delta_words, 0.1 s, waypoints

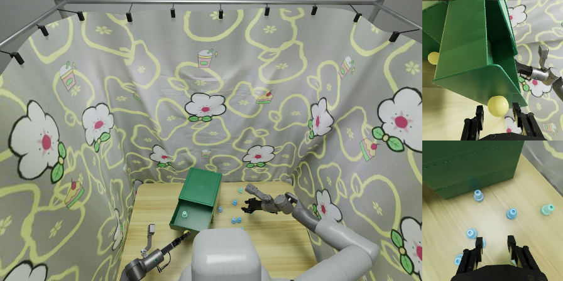R 199 1113 545, -57 74 35, 52 0 86, 38. L -108 1065 367, 74 21 64, 34 -94 -8, 45. Camera 1257, 1 73 68, 100 -1 0

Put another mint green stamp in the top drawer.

R right 34 down 31 away 16 tipaway 0 open 1 L right 0 tipaway 0 open 1
